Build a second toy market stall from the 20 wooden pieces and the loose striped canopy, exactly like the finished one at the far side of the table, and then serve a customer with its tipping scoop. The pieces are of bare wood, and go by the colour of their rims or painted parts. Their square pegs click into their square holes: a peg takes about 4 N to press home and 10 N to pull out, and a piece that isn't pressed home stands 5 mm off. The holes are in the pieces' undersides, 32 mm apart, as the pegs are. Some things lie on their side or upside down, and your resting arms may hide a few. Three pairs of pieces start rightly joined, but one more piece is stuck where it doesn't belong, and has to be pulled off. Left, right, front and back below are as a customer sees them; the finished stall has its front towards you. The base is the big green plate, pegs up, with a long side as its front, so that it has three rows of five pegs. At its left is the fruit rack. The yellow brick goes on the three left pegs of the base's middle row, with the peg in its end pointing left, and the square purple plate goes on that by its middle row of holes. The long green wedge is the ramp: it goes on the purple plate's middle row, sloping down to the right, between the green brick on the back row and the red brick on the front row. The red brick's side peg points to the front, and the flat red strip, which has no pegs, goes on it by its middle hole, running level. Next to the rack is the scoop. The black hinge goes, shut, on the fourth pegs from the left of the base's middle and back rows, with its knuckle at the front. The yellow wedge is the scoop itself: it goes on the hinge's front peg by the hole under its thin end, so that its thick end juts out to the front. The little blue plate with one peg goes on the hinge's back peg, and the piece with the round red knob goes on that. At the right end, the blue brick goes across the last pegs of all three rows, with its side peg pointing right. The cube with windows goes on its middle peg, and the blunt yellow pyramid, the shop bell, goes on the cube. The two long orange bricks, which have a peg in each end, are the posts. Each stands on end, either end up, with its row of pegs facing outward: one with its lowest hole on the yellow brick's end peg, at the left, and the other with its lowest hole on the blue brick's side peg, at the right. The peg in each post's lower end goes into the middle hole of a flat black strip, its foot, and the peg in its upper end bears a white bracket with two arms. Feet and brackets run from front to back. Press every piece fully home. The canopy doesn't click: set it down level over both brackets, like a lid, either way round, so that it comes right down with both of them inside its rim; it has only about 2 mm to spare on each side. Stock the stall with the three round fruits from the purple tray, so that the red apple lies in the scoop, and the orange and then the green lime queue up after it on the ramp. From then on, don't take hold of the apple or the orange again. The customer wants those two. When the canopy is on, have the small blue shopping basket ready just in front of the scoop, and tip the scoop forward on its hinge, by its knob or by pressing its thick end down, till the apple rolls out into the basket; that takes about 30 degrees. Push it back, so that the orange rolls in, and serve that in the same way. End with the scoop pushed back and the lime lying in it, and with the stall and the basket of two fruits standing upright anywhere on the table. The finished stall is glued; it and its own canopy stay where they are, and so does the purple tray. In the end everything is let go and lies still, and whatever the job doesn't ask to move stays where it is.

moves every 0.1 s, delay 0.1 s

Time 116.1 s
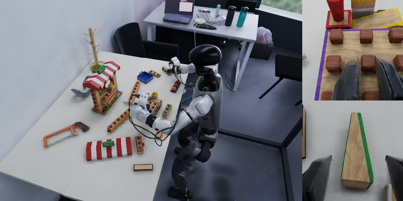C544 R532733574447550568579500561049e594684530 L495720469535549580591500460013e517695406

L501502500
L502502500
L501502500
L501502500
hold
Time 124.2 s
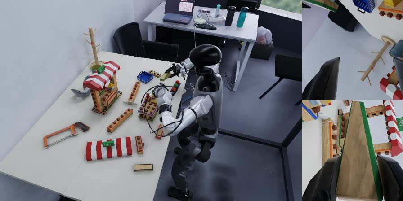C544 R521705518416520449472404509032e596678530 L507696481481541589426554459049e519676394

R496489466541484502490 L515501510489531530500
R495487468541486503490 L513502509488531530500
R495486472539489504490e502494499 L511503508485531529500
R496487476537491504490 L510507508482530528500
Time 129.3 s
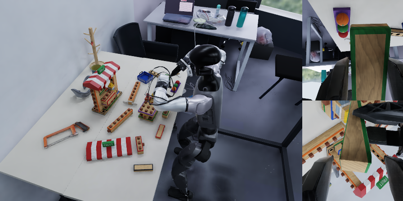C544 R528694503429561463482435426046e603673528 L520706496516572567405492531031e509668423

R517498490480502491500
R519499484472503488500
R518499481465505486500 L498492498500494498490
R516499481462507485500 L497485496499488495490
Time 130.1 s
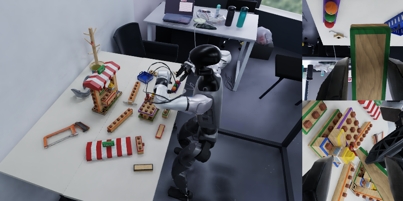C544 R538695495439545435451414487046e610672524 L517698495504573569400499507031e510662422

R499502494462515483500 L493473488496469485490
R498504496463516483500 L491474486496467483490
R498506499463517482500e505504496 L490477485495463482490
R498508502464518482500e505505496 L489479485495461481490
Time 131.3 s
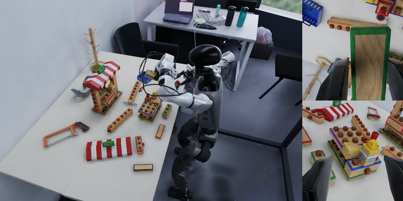C544 R537702497420516442440478577046e613672521 L505680481472589536482532407031e516647419

R502500496 L486522485495458483490
R502500495 L486526485495458483490
R501500496 L485532485496458483490
R501499497 L485537485496458483490e498505514
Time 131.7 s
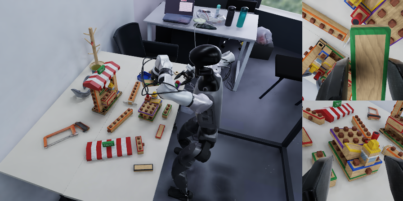C544 R537702497420515442440479577046e613672521 L502688477477596518532525409031e516648422

L485543486495457484490e496510516
L486548486495457484490
L486553487495459485490
L486554488496460486490
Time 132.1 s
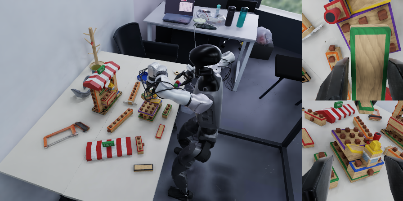C544 R538702496420515442440480577046e613672521 L498704473492600505575509435031e514653428

L491545496497473492490
L494535502498485497490
L497517504499495501490
L496506501
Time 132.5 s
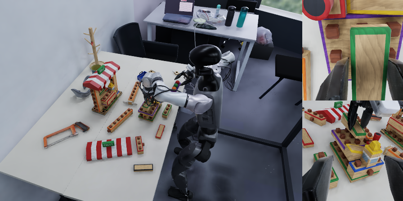C544 R538701496420515442440480577046e613672521 L497720472503600500591498460031e511663433

L496499499
L497499499
L498499499
L497499499
L498500499
hold
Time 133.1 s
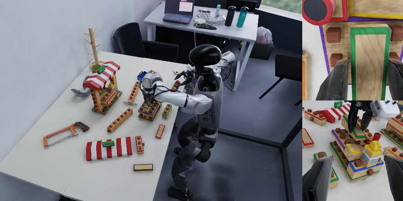C544 R538701496420515442440480577046e613672521 L497720472502600500592498461031e511664433

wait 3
L501502501
L502504502500501501490
L503503503
L503503502
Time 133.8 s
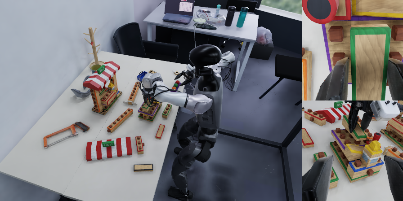C544 R538701496420515442440480577046e613672521 L496721472500600500592500461031e511664433

L503502501
L502501501
L502501501
L502501501
L502501501
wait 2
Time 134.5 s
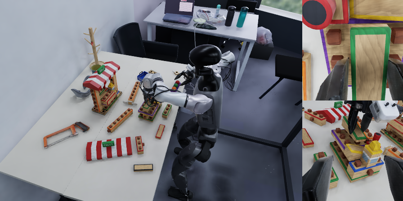C544 R538701496420515442440480577046e613672521 L497721472500600500592500460031e512664434

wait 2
L500501500
L500502500499500501490
L499503500
L499504499
L498504499
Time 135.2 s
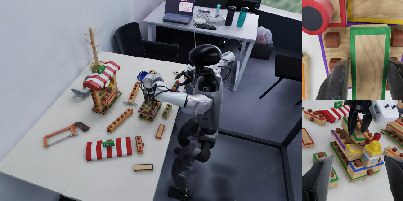C544 R538701496420515442440480577046e613672521 L497722472500600499592499460031e512665434

L498505499
L500508498499500499490
L502512496
L505516495498501497490
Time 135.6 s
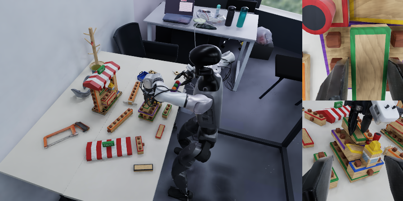C544 R538701496420515442440480577046e613672521 L497722473500600500592500461031e512665434

L507519494497501496490
L507520493496501496490
L507521492496501496490
L507520493496501497490
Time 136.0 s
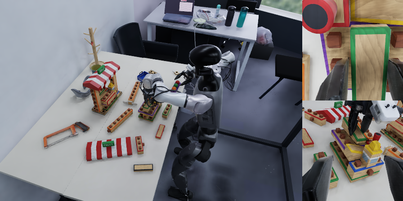C544 R538701496420515442440480577046e613672521 L497722473501600501592500462031e511665434

L506519493496501497490
L506519493496501497490
L506519493496501497490
L507519493497502497490
L507519493496502497490
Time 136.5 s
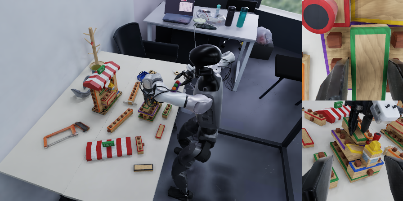C544 R538701496420515442440480577046e613672521 L497722473501600501592499462031e511665434

L506519493496502497490
L506519493496501497490
L507519493496501497490
L503507497499502499490
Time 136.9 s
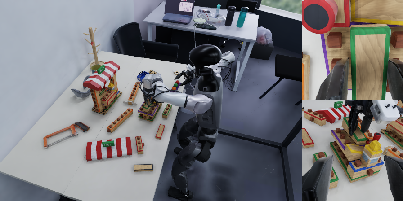C544 R538701496420515442440480577046e613672521 L497722473501600501592499462031e511665434

L499495500502502500490
L500495500
L501494499
L499493500
L499493500
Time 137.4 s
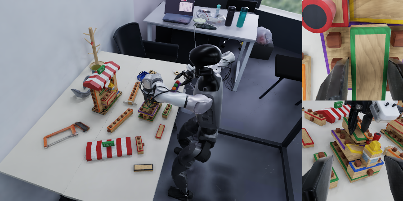C544 R538701496420515442440480577046e613672521 L497721473501600502592499460031e511665433

L499497499
L498501499
L498502499
L499503500
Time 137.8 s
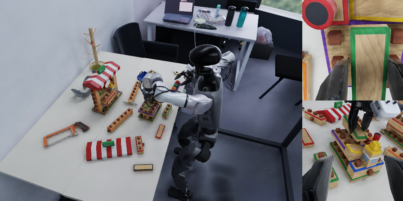C544 R538701496420515442440480577046e613672521 L497721473502600502592499460031e511664433

L499502500
hold
hold
hold
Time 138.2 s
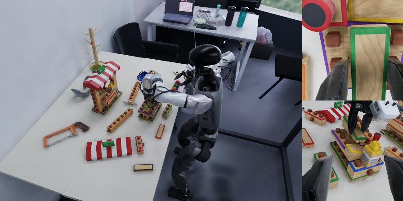C544 R538701496420515442440480577046e613672521 L497721473502600502592499460031e511665433

L499500499
L498500498
L498500498
L499501498
L499501499
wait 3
L499501499500499501490
hold
L499502500
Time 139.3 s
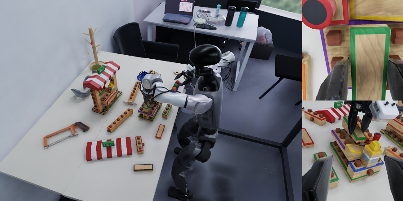C544 R538701496420515442440480577046e613672521 L496722472502600502592499460031e511665433

L500503501
L500504501
L501505501
L503508500500500499490
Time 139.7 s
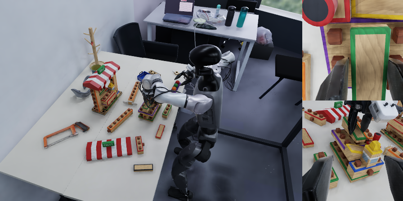C544 R538701496420515442440480577046e613672521 L496722472501600502592500461031e511665433

L505512499499501498490
L507516498498501497490
L510520496497501495490
L510521496497501495490
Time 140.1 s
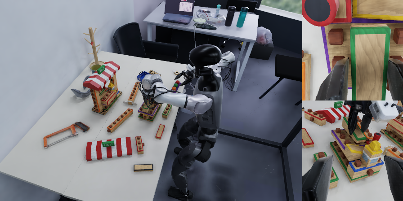C544 R538701496420515442440480577046e613672521 L496722472501600503592500462031e511665433

L510521495497501496490
L510519495497502496490
L509519495497502496490
L509519495497502496490
L509519495497502496490
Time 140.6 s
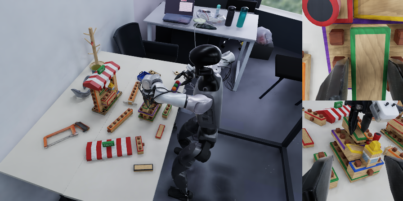C544 R538701496420515442440480577046e613672521 L496722472502600503592500462031e511665433

L509519495497502496490
L509519495497501496490
L509519495497501496490
L509519495497501496490
L504507498499502498490
L499496501501501499490
L501495501
L502494500
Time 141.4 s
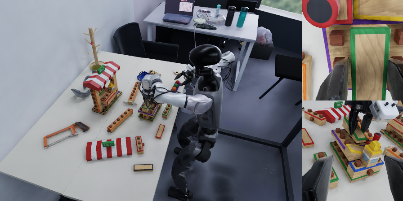C544 R538701496420515442440480577046e613672521 L496722472502600503592500460031e511665432

L502493501
L502493501
L503498501
L503502501
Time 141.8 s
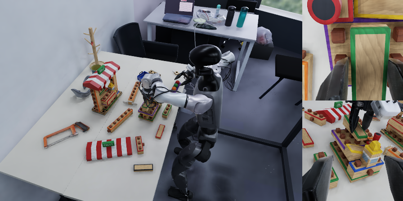C544 R538701496420515442440480577046e613672521 L496720472502600503592499460031e511664432

L502503501
L503503501
L503502502
L503501502
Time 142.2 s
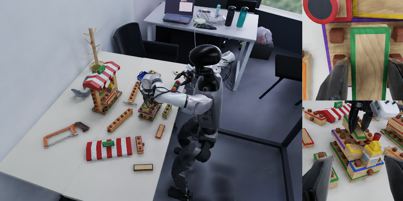C544 R538701496420515442440480577046e613672521 L496721472502600503592499461031e511665432

L503500502
L502500502
L502500502
L502500501
hold
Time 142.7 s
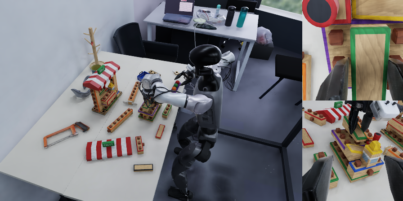C544 R538701496420515442440480577046e613672521 L496721472502600503592499460031e511665433

hold
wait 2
L500501499
hold
L500502499
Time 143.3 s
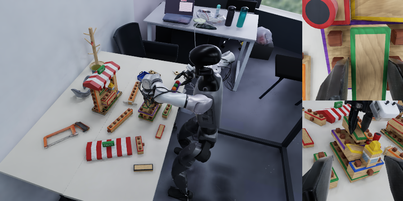C544 R538701496420515442440480577046e613672521 L496722472503600503592499460031e511665432

hold
L500502500
L500502500
L500502500
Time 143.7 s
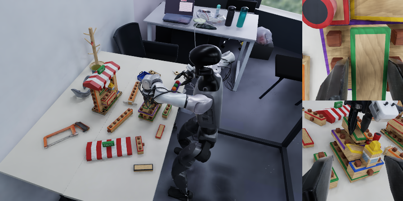C544 R538701496420515442440480577046e613672521 L496722472503600503592499460031e511665432

L500502500
L500502500
hold
hold
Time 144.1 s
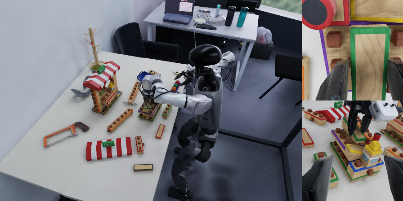C544 R538701496420515442440480577046e613672521 L496723472503600503592499460031e511666432

hold
L502505499
L504509498499500498490
L506512497499500497490
L507514496498500497490
L507515495498501496490
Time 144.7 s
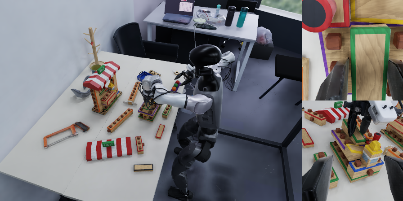C544 R538701496420515442440480577046e613672521 L496724472503600504592499461031e511666432

L508516494497501496490
L508514495497501496490
L507511495497501497490
L507511495497501497490
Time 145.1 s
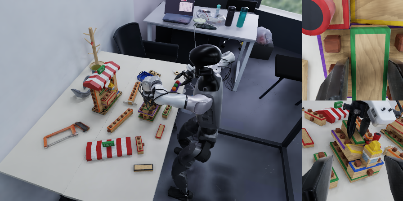C544 R538701496420515442440480577046e613672521 L496725472503600504592499461031e511667432

L507511495497501497490
L506511495497500497490
L506511495497500497490
L507511495497501497490
L506511495497501497490
L504504498499500497490
L501497501501500497490
L501498500501500497519
L501499500500500497519
L500499500500500499514
hold
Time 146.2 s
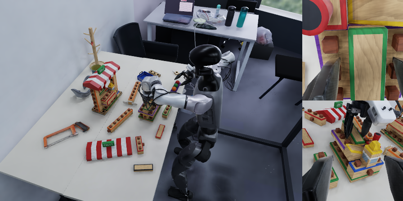C544 R538701496420515442440480577046e613672521 L497725472506600505592496461048e511667432

hold
hold
L500490500
L499480499
L509469495508504496500
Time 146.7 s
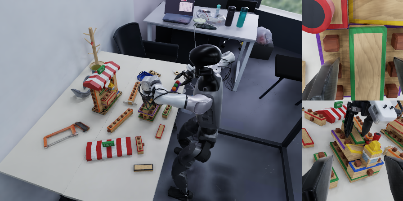C544 R538701496420515442440480577046e613672521 L497723472506600505592496461049e511666430

L520464490516508491500
L537475490529509487476
L551488495536509485476
L557510501538502486486
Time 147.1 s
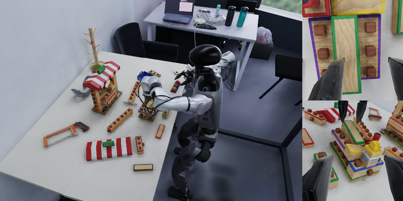C544 R538701496420515442440480577046e613672521 L503714467518595525590495457033e511664416

L556520509538498489500
L544523514530496493500
L529519516522496496500e514533481
L515508514513498499500e506521495
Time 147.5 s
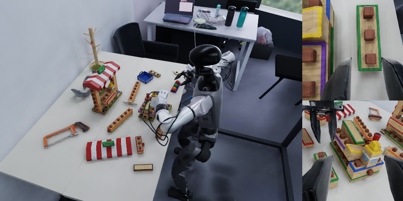C544 R538701496420515442440480577046e613672521 L520724467529576559592496460026e516677398

L505502508506499501500
L499496504503500503500
L501498502
L502499501
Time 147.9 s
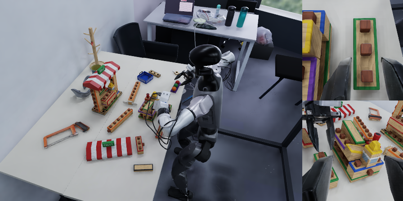C544 R538701496420515442440480577046e613672521 L522726470528571565592499462026e518682396

hold
hold
hold
hold
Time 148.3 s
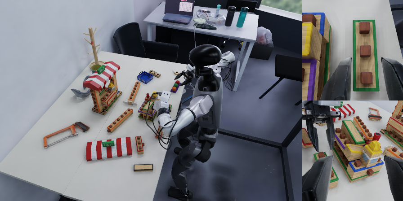C544 R538701496420515442440480577046e613672521 L523725470527571565592500461026e518682397

hold
L501508504
L503516508
L503520509
L502519507
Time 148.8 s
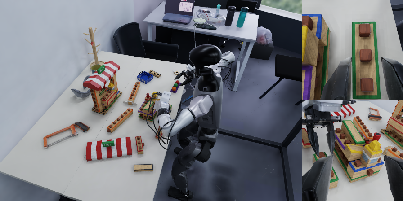C544 R538701496420515442440480577046e613672521 L523728472528570565592500461026e517684398

L501513504
L501509503
L500505501
L501503501
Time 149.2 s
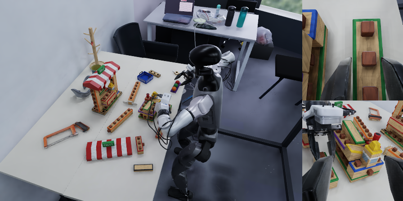C544 R538701496420515442440480577046e613672521 L524732473527571565592500461026e517687400

L501502500
L501501500
L501502500500501499480
L501502500500501499480
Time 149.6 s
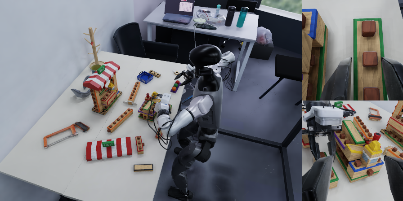C544 R538701496420515442440480577046e613672521 L524733473527571565592500462021e517687400

L501501500500500500491
L502501500499500500493
L502501499499500499493
L501501499499500499493
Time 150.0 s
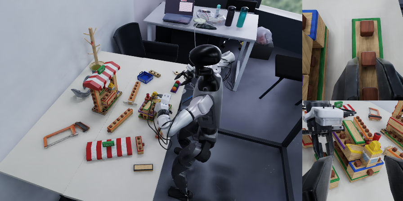C544 R538701496420515442440480577046e613672521 L524733474527571566592501461013e517687400

hold
hold
L500490499
L500479499
L493458502500501499490
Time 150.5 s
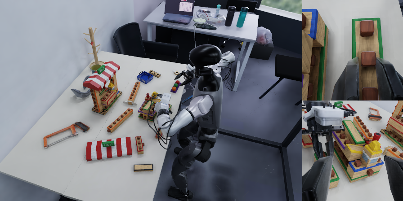C544 R538701496420515442440480577046e613672521 L523732473527572564592500462013e516686400

L487441508502502498490
L478429508501501496490
L472425506500500495490
L461427501501499495490
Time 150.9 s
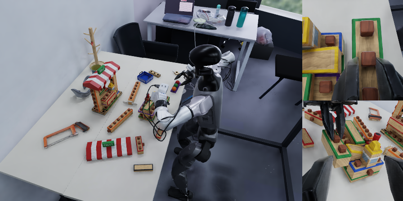C544 R538701496420515442440480577046e613672521 L518713475529572563591499459013e514676403

L453433498501499495490
L440463492503499498490
L430490488504498502490
L436526487503498506490
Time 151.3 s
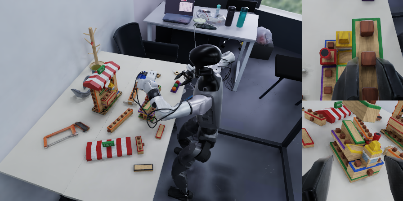C544 R538701496420515442440480577046e613672521 L502695474533570563591493459013e512668408

L446544491503499510490
L471544496502500509490
L489534502502501508490
L498514503502501505490
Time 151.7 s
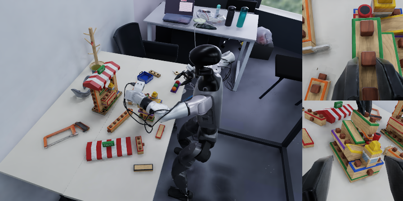C544 R538701496420515442440480577046e613672521 L487710471528571565592499461013e510675412

L500503504502501503490
L499495503502501503490
L499495503502501502490
L499495502
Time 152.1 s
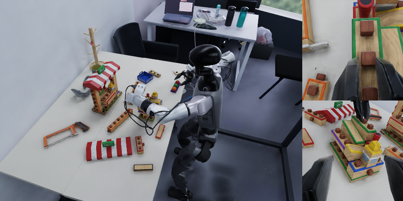C544 R538701496420515442440480577046e613672521 L487714471527571565592501460013e511677412

L498495502
L498495502
L499496501
L499496501
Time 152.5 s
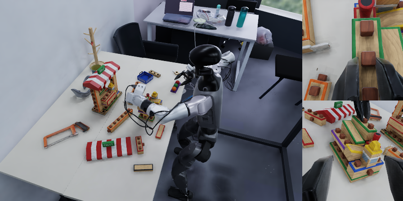C544 R538701496420515442440480577046e613672521 L487713471527571565592502460013e511677412

L500497501
hold
hold
hold
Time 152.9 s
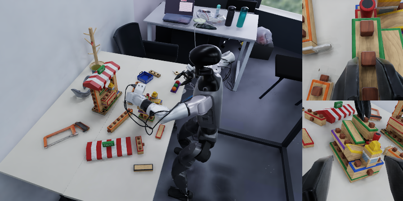C544 R538701496420515442440480577046e613672521 L487712472526571565592503460013e511677412

hold
L502502500
L503504500501500499490
L503504500
L502504500
L502502500
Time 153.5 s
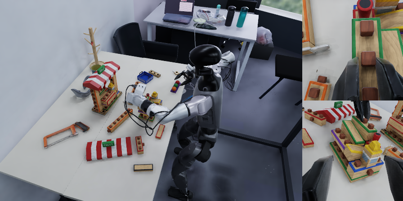C544 R538701496420515442440480577046e613672521 L488713472527570566591503460013e511678412

L501502500
hold
hold
hold
